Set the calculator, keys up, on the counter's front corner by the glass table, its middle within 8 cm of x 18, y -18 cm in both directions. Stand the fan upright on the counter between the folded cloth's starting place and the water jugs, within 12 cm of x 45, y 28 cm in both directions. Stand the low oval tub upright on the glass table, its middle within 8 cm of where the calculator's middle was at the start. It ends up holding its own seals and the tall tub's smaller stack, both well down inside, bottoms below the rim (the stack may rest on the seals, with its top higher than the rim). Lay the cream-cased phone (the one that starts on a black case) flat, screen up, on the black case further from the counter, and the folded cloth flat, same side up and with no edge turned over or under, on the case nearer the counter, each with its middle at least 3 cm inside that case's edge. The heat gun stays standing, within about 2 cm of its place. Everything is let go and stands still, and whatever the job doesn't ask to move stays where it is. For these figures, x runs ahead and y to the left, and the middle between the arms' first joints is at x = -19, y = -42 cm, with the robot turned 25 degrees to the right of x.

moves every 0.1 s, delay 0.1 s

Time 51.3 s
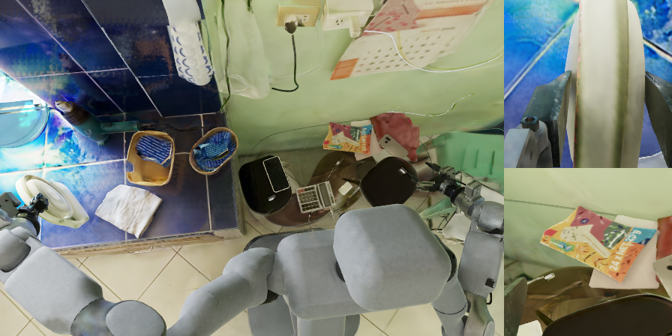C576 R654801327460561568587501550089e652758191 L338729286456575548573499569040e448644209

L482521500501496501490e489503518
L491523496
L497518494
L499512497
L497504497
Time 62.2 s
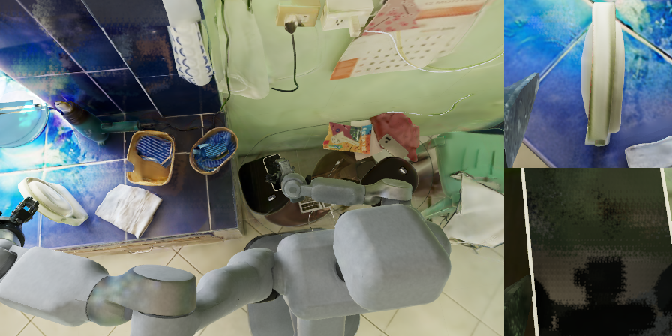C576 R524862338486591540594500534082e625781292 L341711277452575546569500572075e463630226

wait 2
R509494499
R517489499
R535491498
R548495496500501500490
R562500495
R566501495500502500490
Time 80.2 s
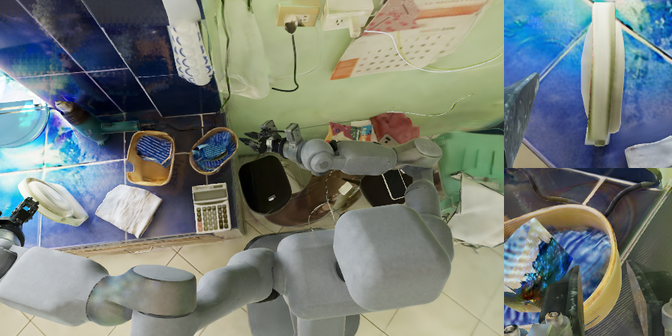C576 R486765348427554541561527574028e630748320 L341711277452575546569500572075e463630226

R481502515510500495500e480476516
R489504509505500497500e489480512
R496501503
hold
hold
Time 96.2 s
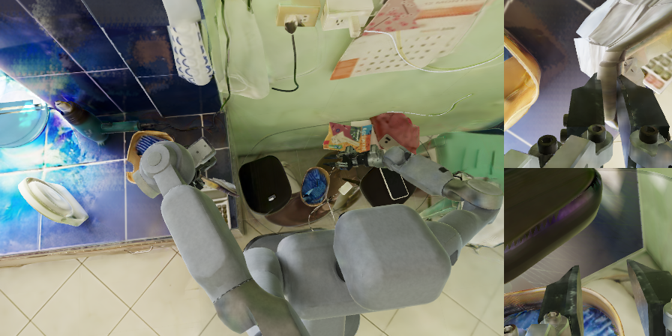C576 R577851347416553510521514597029e675748282 L459717300500599516563513424009e503625211

L555524532500506499492e468498506
L556527534501507499492
L552533532500506500492
L548537532499505500492e471495539
L543543530499504500492e459498546
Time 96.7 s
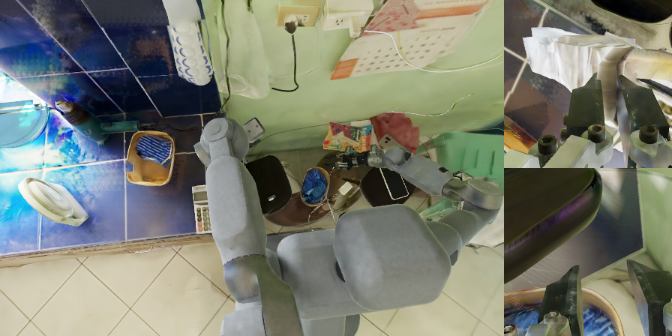C576 R577851347416553510521514597029e675748282 L485729318501598519557515419009e497623221

L545545531499505498492
L540550528499504500492
L535552529499503501492e486507566
L532555528499503501492e478514570
L532556527499503499492
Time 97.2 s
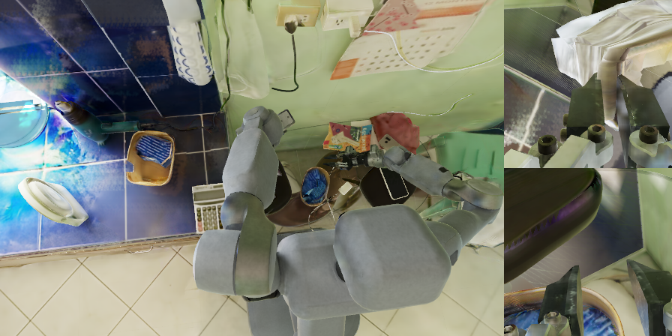C576 R577851347416553510521514597029e675748282 L504752334501598520552517416009e488624249

L527559525499503500492
L523560525e492532570
L519562523499502501492e483540569
L519564521499503500492
L515566518498502501492
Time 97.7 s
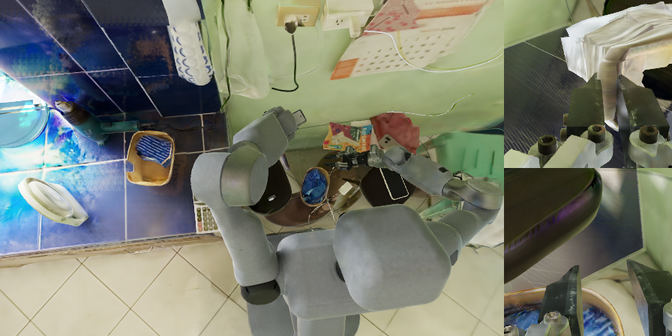C576 R577851347416553510521514597029e675748282 L515781348501598521548518414009e484639282

L510567517498502502492e493555556
L506562514e483557548
L506559509498501500492
L504547504
L500538501e489537520
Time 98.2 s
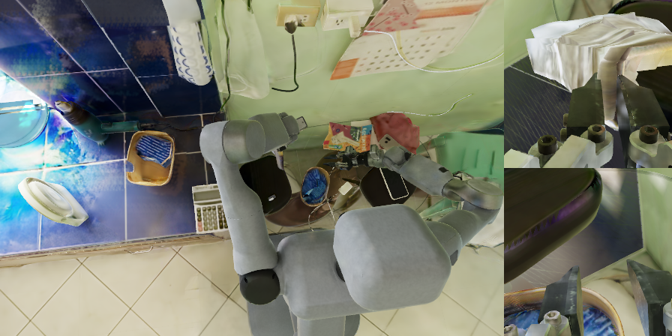C576 R577851347416553510521514597029e675748282 L520811355499598519544517412009e483661305

L496526494e481528511
L499520487
L498518476
L495522466
L492525458e480520503
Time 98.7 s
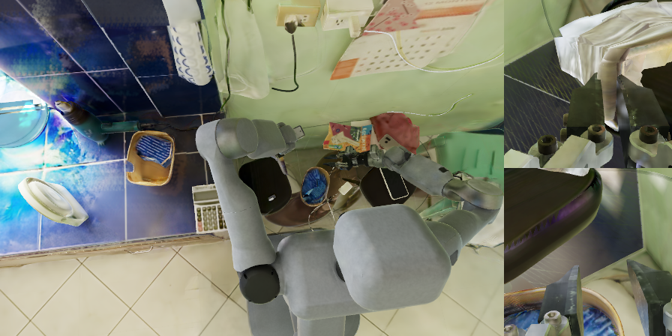C576 R577851347416553510521514597029e675748282 L518823351499598520544519412009e478672310

L492526457e478523503
L494525457
L495524457
L492524457
L492525457e483528502
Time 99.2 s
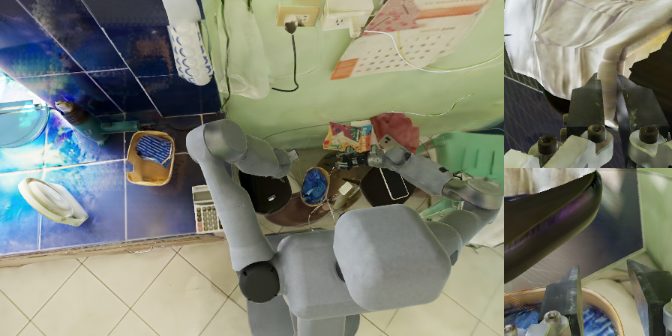C576 R577851347416553510521514597029e675748282 L515834333499598520544518412009e471682312

L492527458e481533502
L494529458
L495530461
L493531462
L492532465e486541499
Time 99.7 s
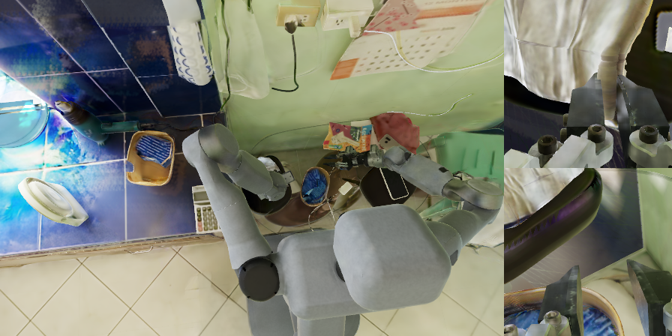C576 R577851347416553510521514597029e675748282 L511847317499598520544518412009e466696313

L493532466e484543496
L495531469
L496529475
L493529477
L494529478
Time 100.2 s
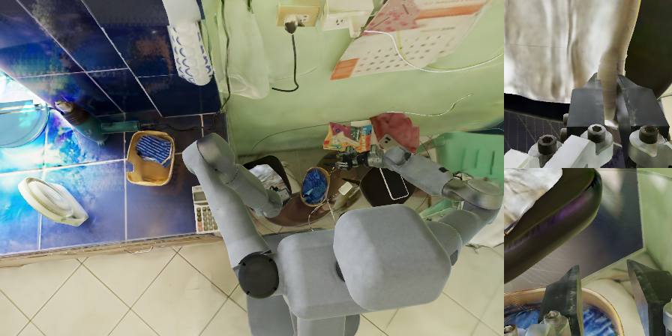C576 R577851347416553510521514597029e675748282 L509861303499598519544518412009e463713313

L495522483e498525496
L496514489e497517496
L497507494
L499504497
L499502498500500500526
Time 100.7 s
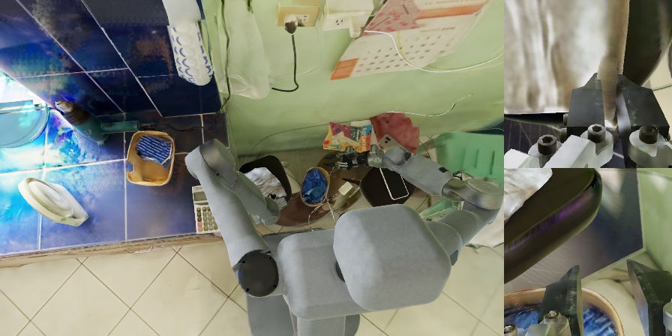C576 R577851347416553510521514597029e675748282 L508869298499598519544517412009e462722312

L499502498500500500526
L499501498500500500522
L498501498500500501507
L498501499
L499501497
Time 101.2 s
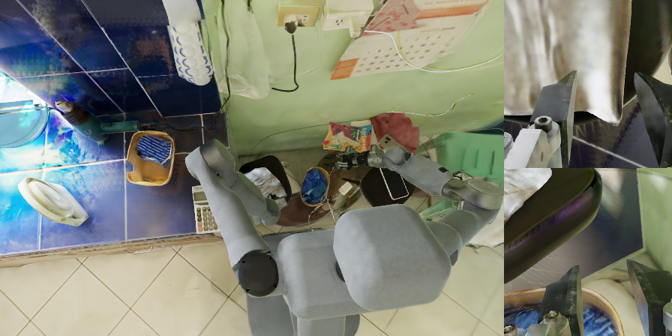C576 R577851347416553510521514597029e675748282 L508869298499598519544518412034e462722312

hold
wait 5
L500490500499500499500
L500481499
L502465502
L504455503500500499500
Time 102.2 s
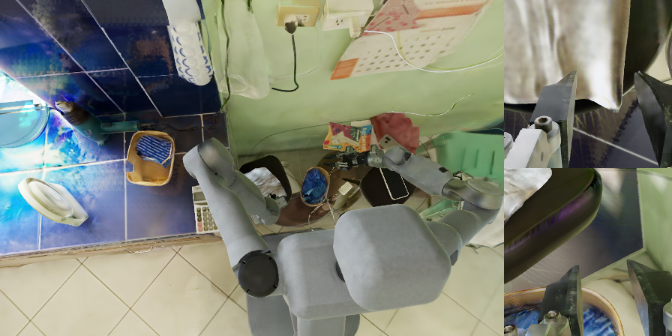C576 R577851347416553510521514597029e675748282 L507865297498598518544517412034e461717311

L511446515503501495500
L516444523504502492500
L518445528504502491500
L519446531505502491500e477454477
L517451529505502492500e479462476
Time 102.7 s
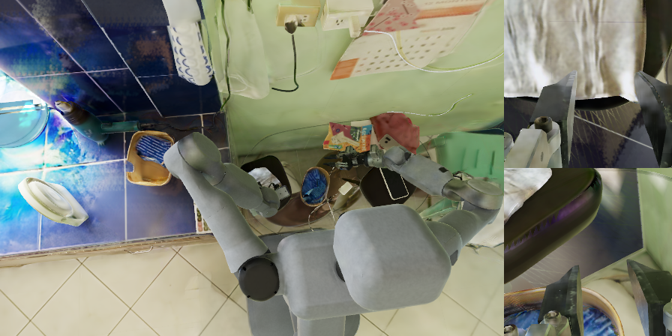C576 R577851347416553510521514597029e675748282 L512840306508597522544516412034e453696307

L516456526504501493500
L513466520503501494500
L510474516503501495500
L506486508502501498500
L504494504
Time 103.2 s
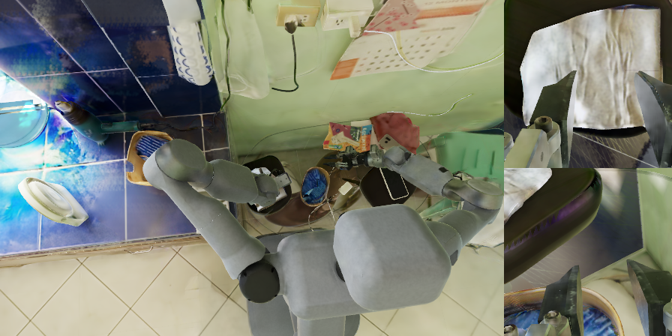C576 R577851347416553510521514597029e675748282 L518823316518595526544516412034e447682298

L502498500
L502498500
L502498500
L502499500
hold
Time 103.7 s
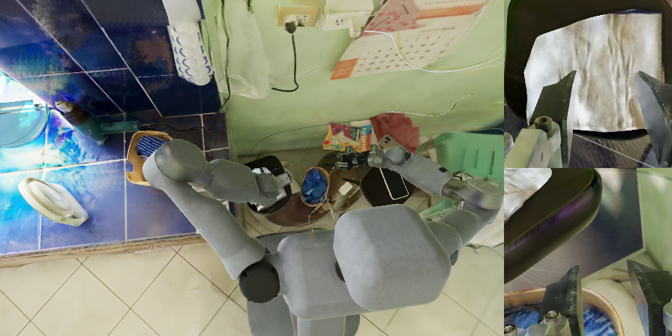C576 R577851347416553510521514597029e675748282 L518822316518595527544517412034e447681298

hold
hold
hold
hold
hold
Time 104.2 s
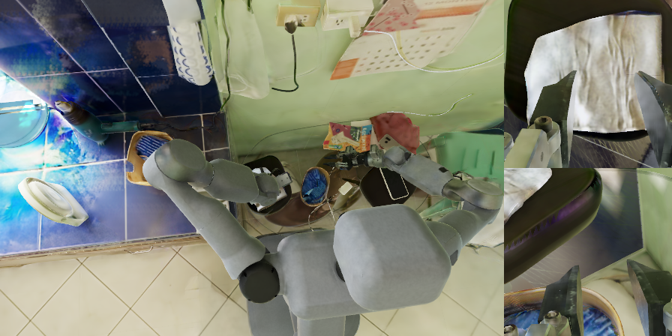C576 R577851347416553510521514597029e675748282 L519822316518595527544517412034e447681298

hold
hold
hold
hold
hold
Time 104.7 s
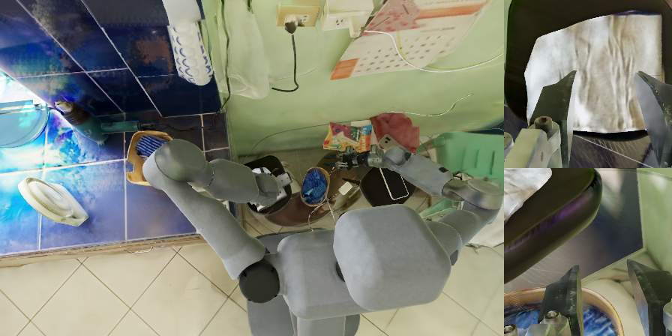C576 R577851347416553510521514597029e675748282 L519822316518595527544517412034e447681298

done
